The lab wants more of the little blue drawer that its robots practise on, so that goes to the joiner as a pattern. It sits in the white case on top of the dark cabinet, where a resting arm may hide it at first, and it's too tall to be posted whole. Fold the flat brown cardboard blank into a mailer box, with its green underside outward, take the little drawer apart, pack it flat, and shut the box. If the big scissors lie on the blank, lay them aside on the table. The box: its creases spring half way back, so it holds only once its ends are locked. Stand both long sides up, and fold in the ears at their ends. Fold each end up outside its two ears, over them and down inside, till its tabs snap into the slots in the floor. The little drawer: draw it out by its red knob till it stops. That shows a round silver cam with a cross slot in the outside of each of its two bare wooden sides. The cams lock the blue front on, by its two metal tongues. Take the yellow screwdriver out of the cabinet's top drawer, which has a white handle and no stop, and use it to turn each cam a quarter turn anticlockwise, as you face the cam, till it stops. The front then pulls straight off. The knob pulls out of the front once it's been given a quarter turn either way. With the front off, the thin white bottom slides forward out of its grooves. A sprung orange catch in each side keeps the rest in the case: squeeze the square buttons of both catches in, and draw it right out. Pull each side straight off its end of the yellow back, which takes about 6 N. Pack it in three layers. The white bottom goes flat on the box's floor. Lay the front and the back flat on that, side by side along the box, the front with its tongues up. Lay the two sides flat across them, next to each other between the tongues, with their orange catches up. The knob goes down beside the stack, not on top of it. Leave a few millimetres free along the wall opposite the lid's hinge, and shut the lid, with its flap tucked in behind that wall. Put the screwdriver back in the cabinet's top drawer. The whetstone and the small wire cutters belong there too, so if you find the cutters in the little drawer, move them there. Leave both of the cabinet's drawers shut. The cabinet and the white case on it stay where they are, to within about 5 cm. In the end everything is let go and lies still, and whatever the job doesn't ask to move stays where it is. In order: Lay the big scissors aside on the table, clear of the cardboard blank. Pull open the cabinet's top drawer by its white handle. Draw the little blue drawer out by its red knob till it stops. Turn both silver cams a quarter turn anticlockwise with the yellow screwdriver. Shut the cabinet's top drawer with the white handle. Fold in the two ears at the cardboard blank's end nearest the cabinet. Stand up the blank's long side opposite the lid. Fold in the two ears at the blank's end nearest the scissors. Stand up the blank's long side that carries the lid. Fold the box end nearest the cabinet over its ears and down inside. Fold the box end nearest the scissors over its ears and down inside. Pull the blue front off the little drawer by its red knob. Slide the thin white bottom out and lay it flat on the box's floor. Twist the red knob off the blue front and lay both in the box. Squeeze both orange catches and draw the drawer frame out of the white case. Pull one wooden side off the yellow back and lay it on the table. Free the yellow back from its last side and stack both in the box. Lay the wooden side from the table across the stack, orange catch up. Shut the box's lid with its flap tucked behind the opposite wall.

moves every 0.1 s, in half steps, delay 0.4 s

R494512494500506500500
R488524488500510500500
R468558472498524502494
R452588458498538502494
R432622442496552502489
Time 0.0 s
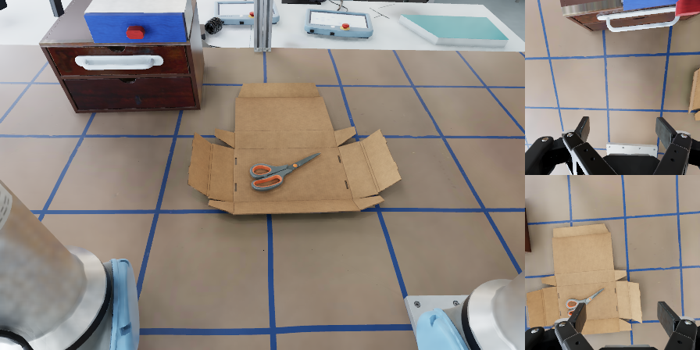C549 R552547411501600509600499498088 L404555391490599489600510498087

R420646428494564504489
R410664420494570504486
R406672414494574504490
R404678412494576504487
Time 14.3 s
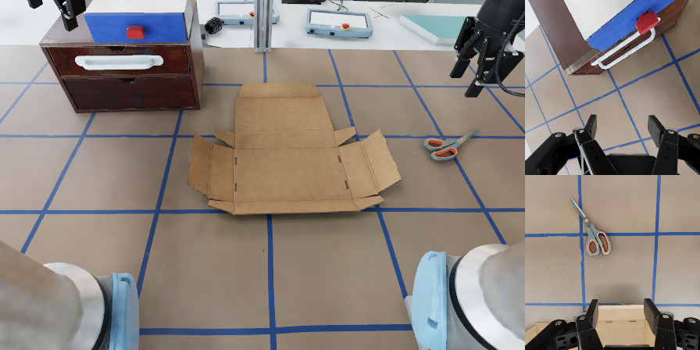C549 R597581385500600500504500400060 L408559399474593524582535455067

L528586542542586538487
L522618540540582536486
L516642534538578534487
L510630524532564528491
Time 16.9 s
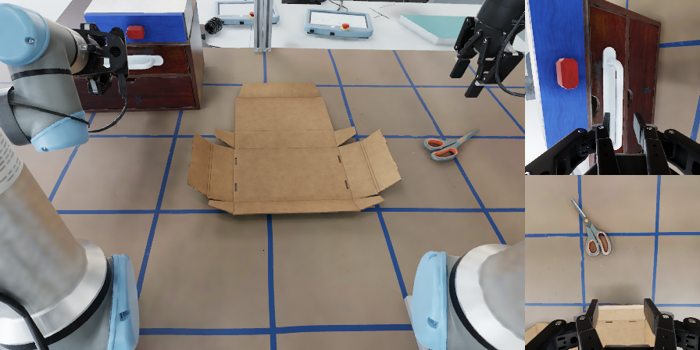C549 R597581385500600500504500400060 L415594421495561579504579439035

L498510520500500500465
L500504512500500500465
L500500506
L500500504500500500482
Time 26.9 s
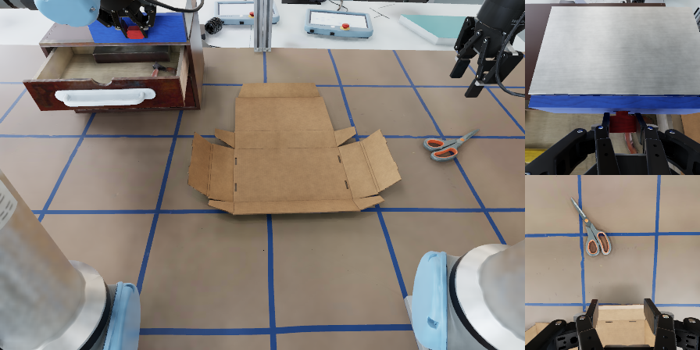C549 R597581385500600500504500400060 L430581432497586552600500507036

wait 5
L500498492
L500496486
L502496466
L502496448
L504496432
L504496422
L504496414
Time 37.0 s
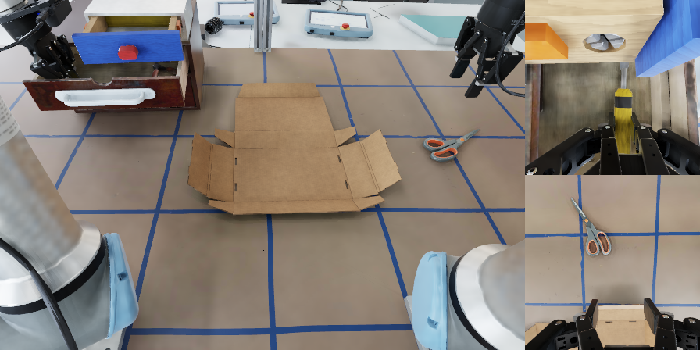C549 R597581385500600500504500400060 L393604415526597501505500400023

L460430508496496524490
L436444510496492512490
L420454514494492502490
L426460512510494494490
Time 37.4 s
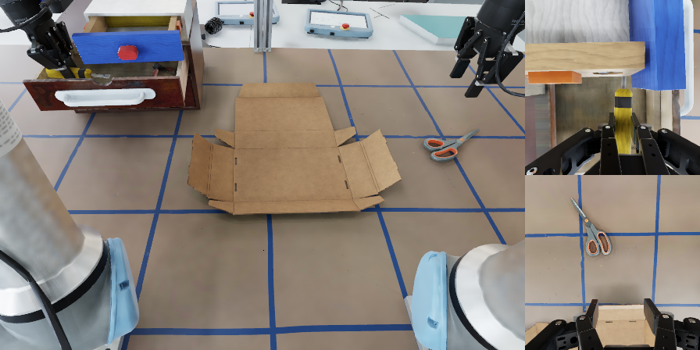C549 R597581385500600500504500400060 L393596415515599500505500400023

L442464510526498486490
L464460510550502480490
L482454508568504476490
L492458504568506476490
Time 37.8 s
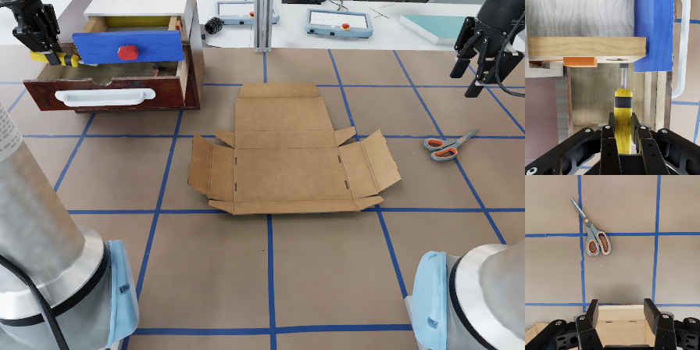C549 R597581385500600500504500400060 L387588416508600499507498400023

L498462504562506480490
L500474502544504486490
L500482500528502492490
L500490498514502496490
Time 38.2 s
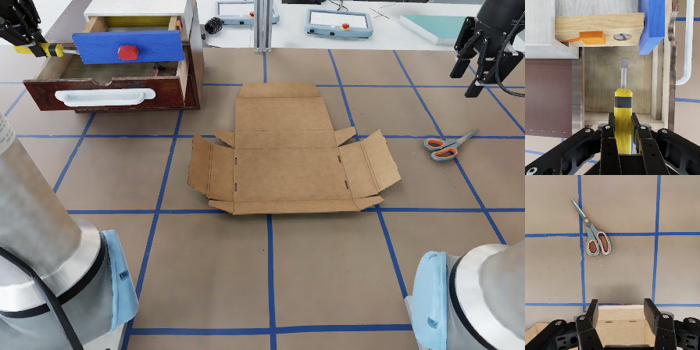C549 R597581385500600500504500400060 L382584418515598516508514401023

L500496498508500498490
hold
hold
hold
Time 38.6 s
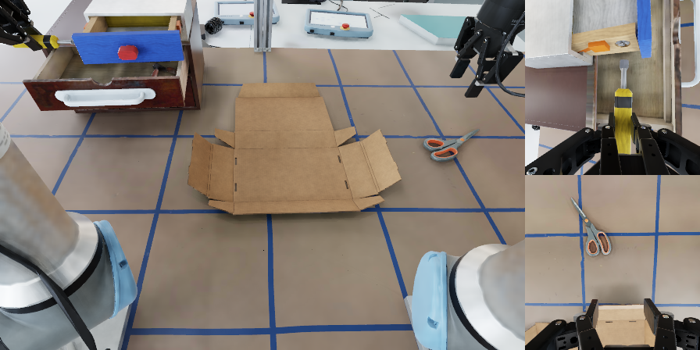C549 R597581385500600500504500400060 L381580418522591535508534406023

hold
hold
hold
hold
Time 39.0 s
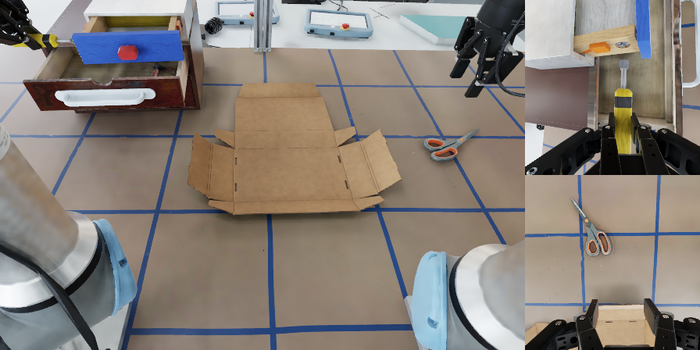C549 R597581385500600500504500400060 L381580418523590537508536407023

L500500502508500502490
L500498502518500504490
L502496504540498506490
L502494504560498510490
L502492504566498510490
L502492502564498512490
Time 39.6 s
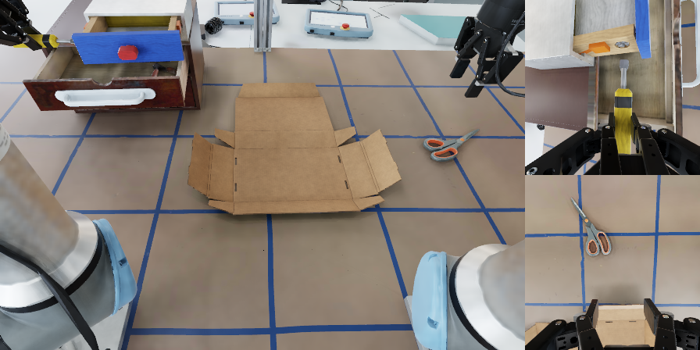C549 R597581385500600500504500400060 L381580418523590538508537408023

L502488500568500514490
L502488500574502516490
L504488500570504516490
L506488500564504514490
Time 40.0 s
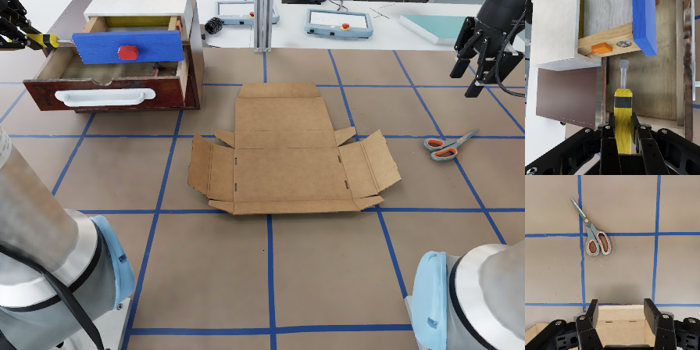C549 R597581385500600500504500400060 L381580418520582553508553415023

L510490498564504514490
L516490498566506512490
L516492498562506510490
L518494498556506508490
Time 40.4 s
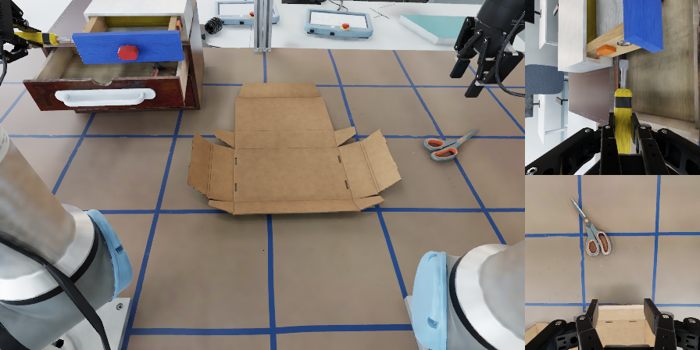C549 R597581385500600500504500400060 L381578419515562577503578437023

L514498496540504506490
L512500496526504504490
L508502496514502502490
L504502498506500500490
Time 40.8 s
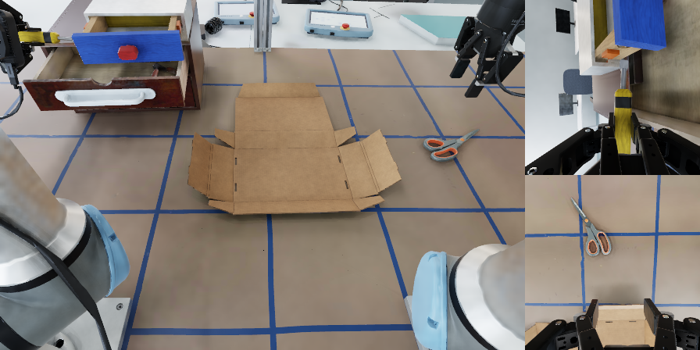C549 R597581385500600500504500400060 L382577420514542589498590457023

hold
hold
hold
hold
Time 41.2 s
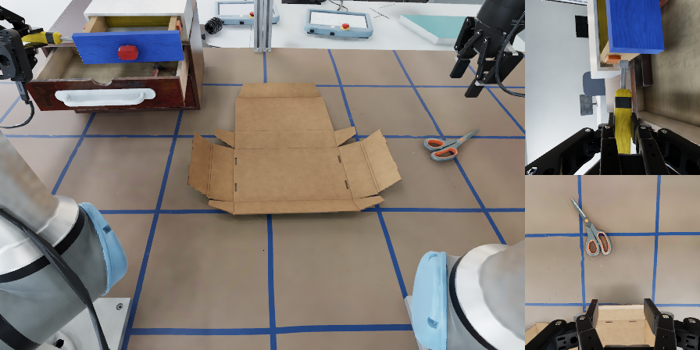C549 R597581385500600500504500400060 L383577419515528595495596473023

hold
hold
L508500500
L516500502
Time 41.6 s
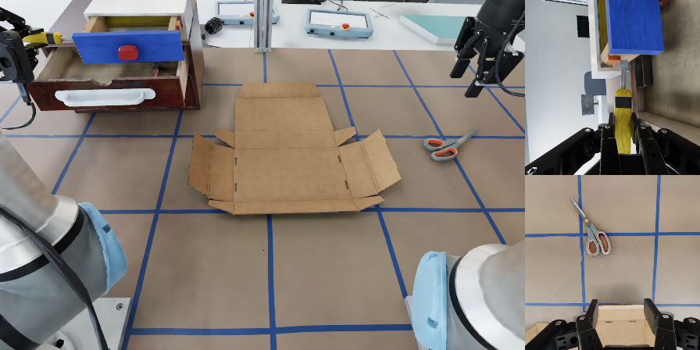C549 R597581385500600500504500400060 L384577419515527595495596474023

L518498502
L518498500
L516496500
L514496500
L512496500
L512496500
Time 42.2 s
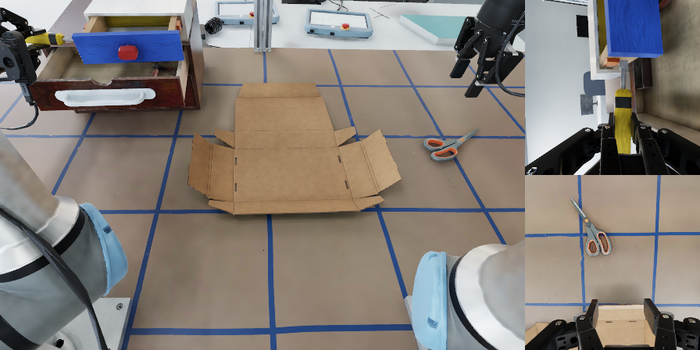C549 R597581385500600500504500400060 L385577419515527595496596473023

L512498500
L512498500
L508498500
L506498500
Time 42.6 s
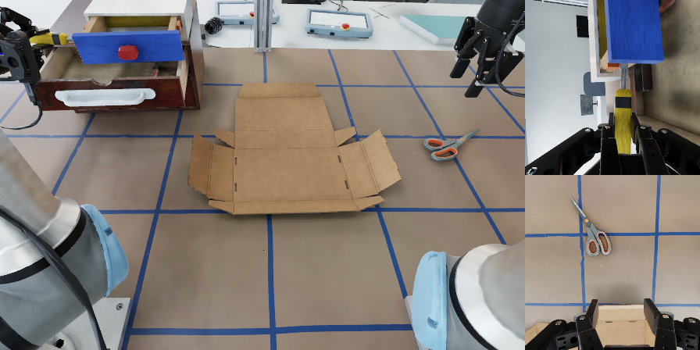C549 R597581385500600500504500400060 L386577419515527595496596473023

L504498500
L502498500
hold
hold
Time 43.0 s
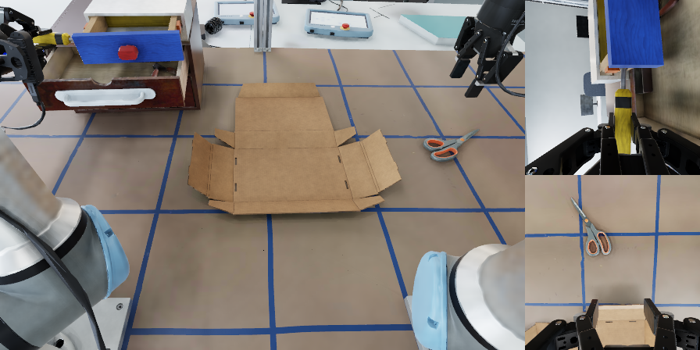C549 R597581385500600500504500400060 L388577419515527595496596473023

hold
L500498500490500500490
L500500500478498498490
L500502500464498496490
L500502500454496494490
L500504500444496492490
L500506498436496488490
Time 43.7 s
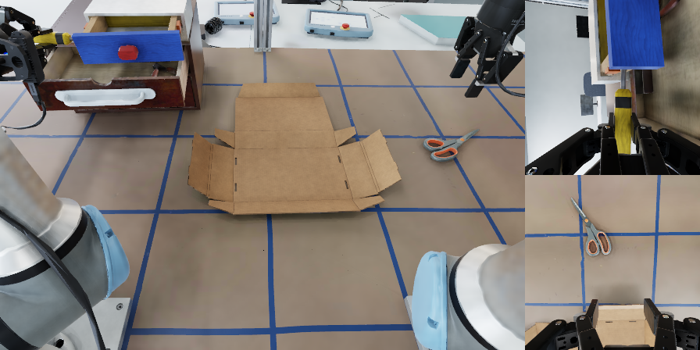C549 R597581385500600500504500400060 L388577419515528595496596472023

L502508496428496486490
L502510494424496484490
L502510492420496482490
L504508492420498482490
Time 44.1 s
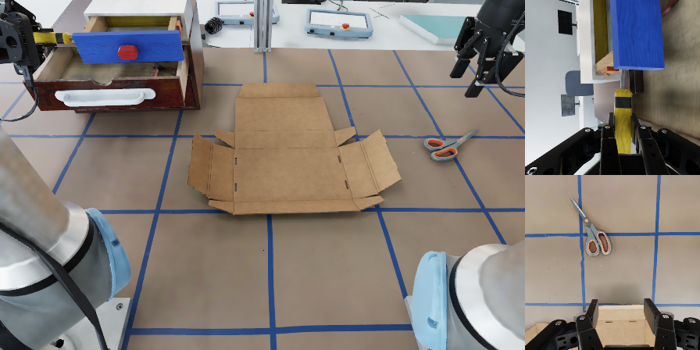C549 R597581385500600500504500400060 L388577420514544589499590456023

L504506490424498484490
L504506492430500484490
L502504492430500488490
L502502492430500490490
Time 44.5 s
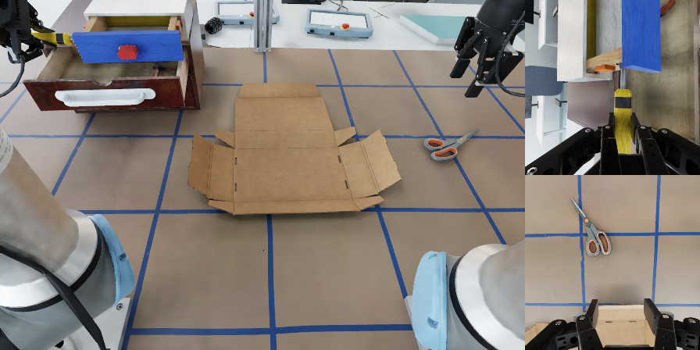C549 R597581385500600500504500400060 L388579420516568572506572431023

L502500494434500492490
L502500494438500494490
L500500494438500494490
L500500496436500494490
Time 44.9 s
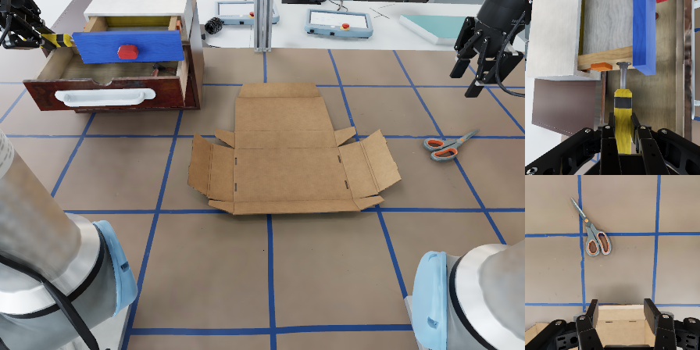C549 R597581385500600500504500400060 L388580419521585548510547412022

L500498496434500494490
L500498496434500494490
L500498496436500496490
L500498496440500496490
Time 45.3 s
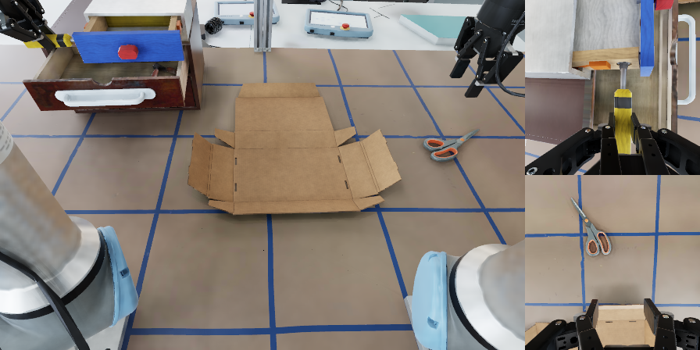C549 R597581385500600500504500400060 L388580418524593527511525404022

L500498496444500496490
L500498496446500496490
L500500496450500496490
L500500496454500496490
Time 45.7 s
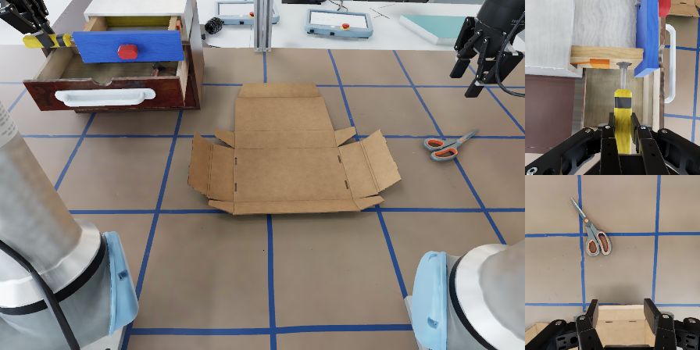C549 R597581385500600500504500400060 L388580418526596497511494401022

L500500498472500498490
L500500500488500498490
L500500500504500500490
L500500500514500500490
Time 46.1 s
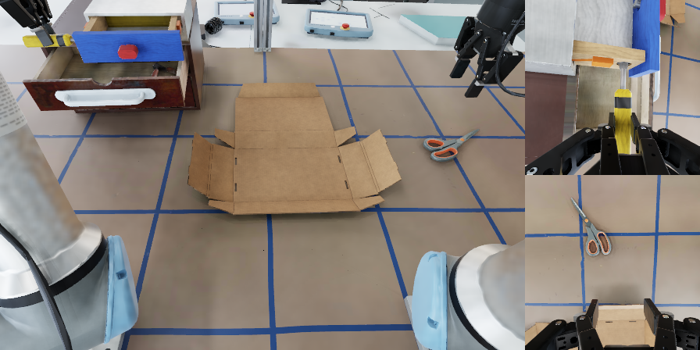C549 R597581385500600500504500400060 L388580418528593476511472405022

L494500500514500500490
L490500500510500500490
L484500498
L480500498
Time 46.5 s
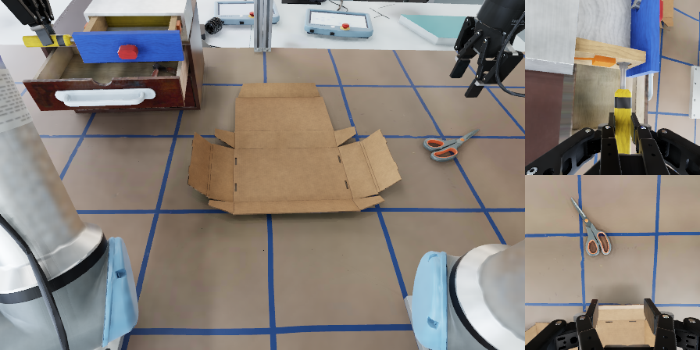C549 R597581385500600500504500400060 L388580417528591469511465407022

L472498498
L464498496
L470498498
L476500498
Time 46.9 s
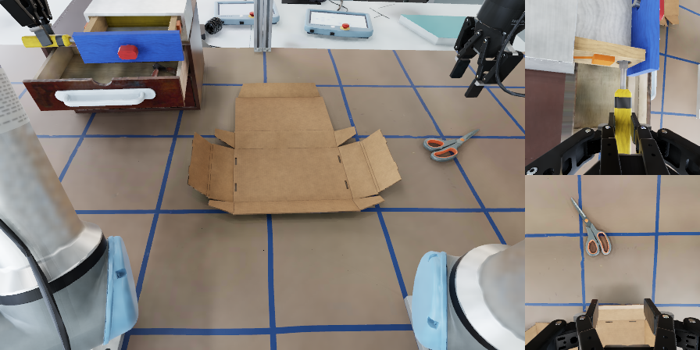C549 R597581385500600500504500400060 L387580417528592473511469406022

L486502498
L492502500
L494500500
L496500500
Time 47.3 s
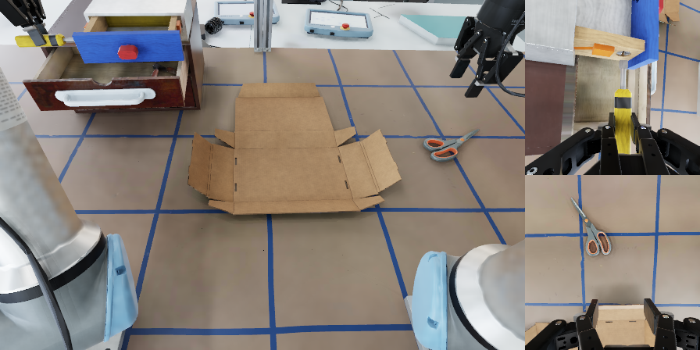C549 R597581385500600500504500400060 L384580417528592474511469405022

hold
hold
hold
hold
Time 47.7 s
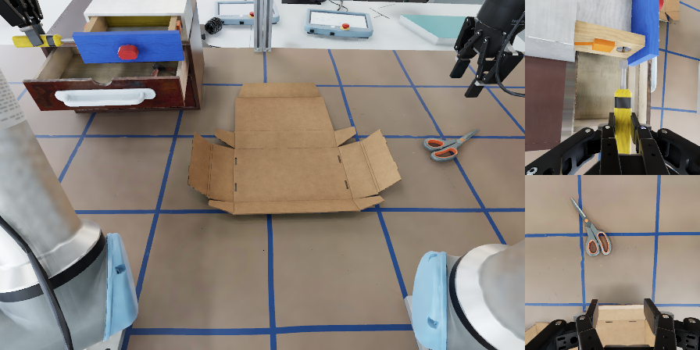C549 R597581385500600500504500400060 L383580417528592473511469405022

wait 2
L490488500
L480476500
L478462494504494500490
L478452488508488500490
L502446472522464498490
L526440456538442498490
L552444444550422496490
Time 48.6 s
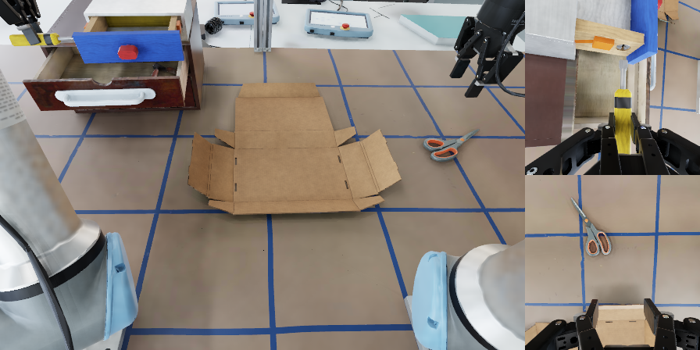C549 R597581385500600500504500400060 L382579417528592473511469405022

L570448436560406496490
L592456438552398498490
L608464442542394500490
L636476450526388502490
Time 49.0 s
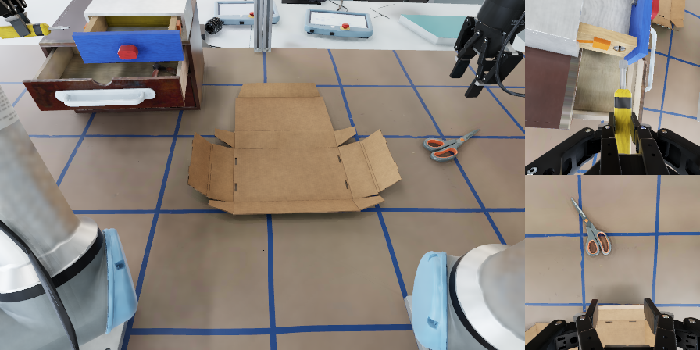C549 R597581385500600500504500400060 L381573414531594484523477405022

L656486456516380500490
L674492462508376500490
L682496464506372500490
L688498470504368500490
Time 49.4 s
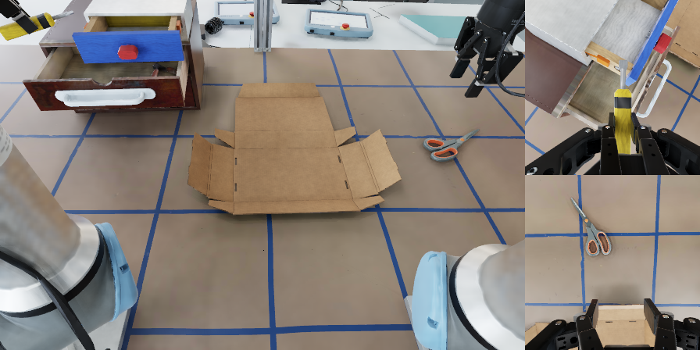C549 R597581385500600500504500400060 L391567407530594518560496420022

L694498474504364500490
L698498488504360500490
L704498502504356500490
L710496520506350500490
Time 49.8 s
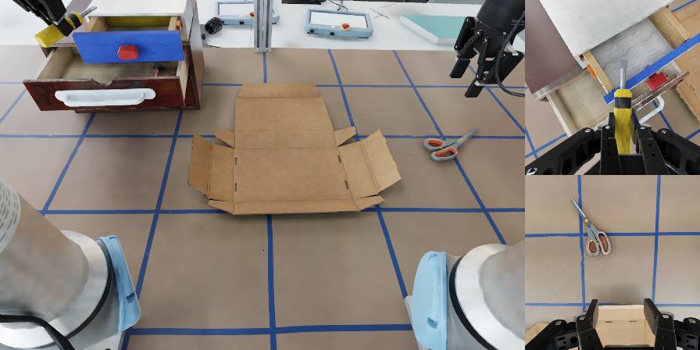C549 R597581385500600500504500400060 L410566403517593533590499457022

L718496536506344500490
L726494552506338502490
L736494560506332502490
L734498568506332504490
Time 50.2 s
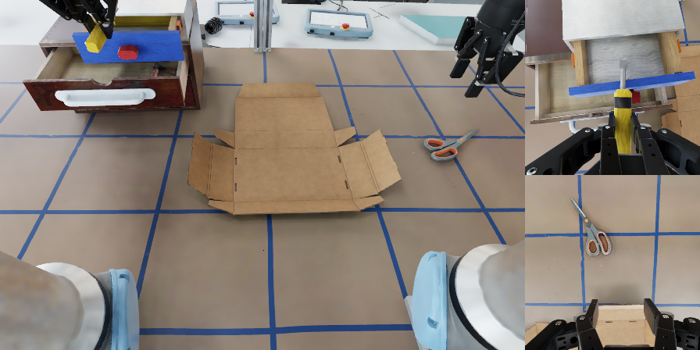C549 R597581385500600500504500400060 L428566401500593536600500501022

L734504576506332504490
L718514586512332494490
L702526596520332484490
L664526580520360486490
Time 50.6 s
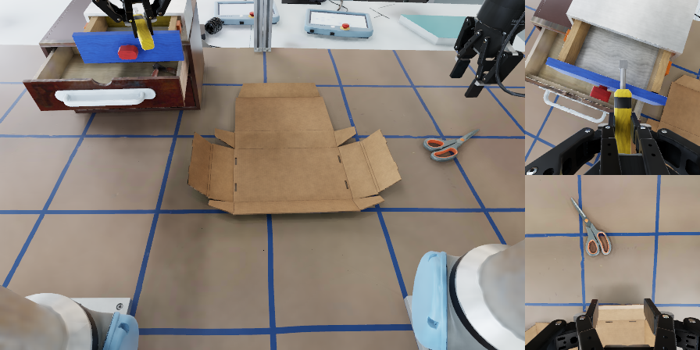C549 R597581385500600500504500400060 L446566404483594531588500547022

L626524564518390488490
L588520546514422490490
L554514526510452494490
L528508514506476498490
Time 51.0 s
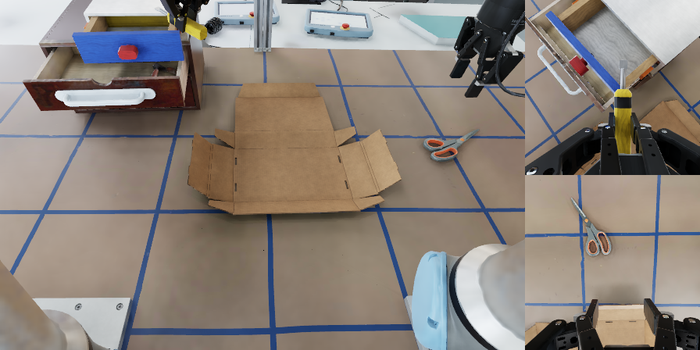C549 R597581385500600500504500400060 L465566412472594520555498584022

L514504506502488498490
L508502502
L504500500
hold
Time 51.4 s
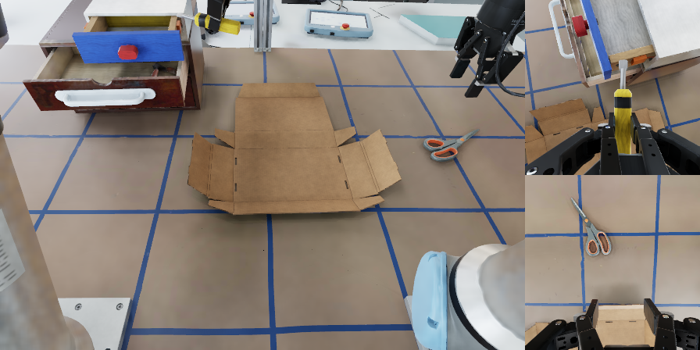C549 R597581385500600500504500400060 L477569418469594515520491598022

L516514522508476492490
L530526544516452484490
L528536548504448484490
L522540546490450484490
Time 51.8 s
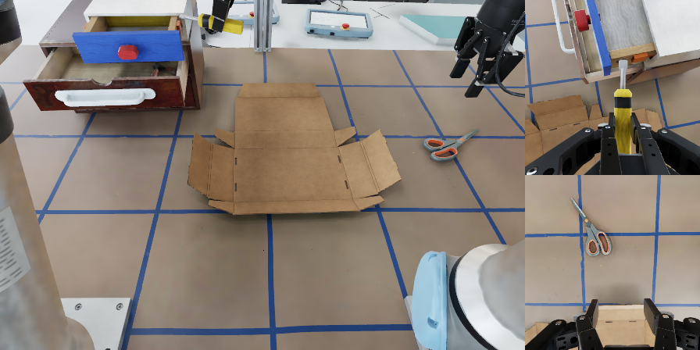C549 R597581385500600500504500400060 L478569419469594515516490598022

L504546530460466488490
L490552516434478490490
L484548506430490492490
L482540500434494494490
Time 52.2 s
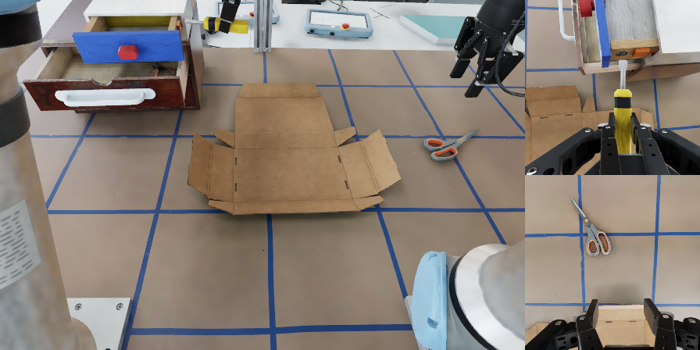C549 R597581385500600500504500400060 L480571422471595514505486599022

L484528496452498496490
L488516496470500498490
L492508498484500498490
L494504500492502498490
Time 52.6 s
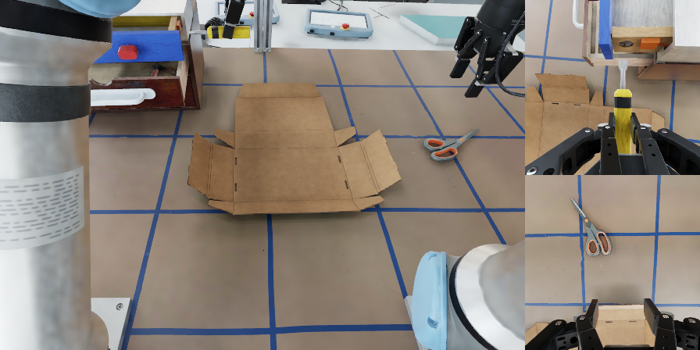C549 R597581385500600500504500400060 L481577426475596490490508599022

L496502500
hold
hold
hold
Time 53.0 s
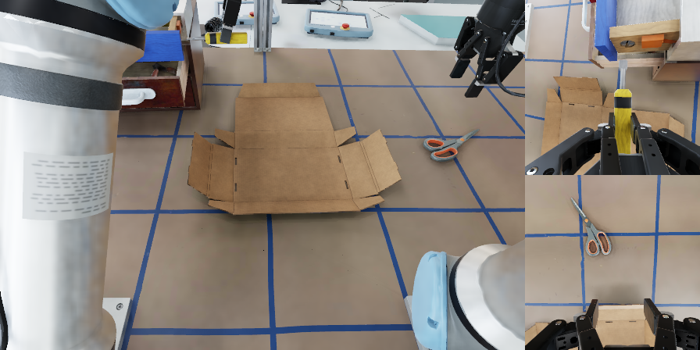C549 R597581385500600500504500400060 L480580425476594475489523597022

hold
hold
hold
hold
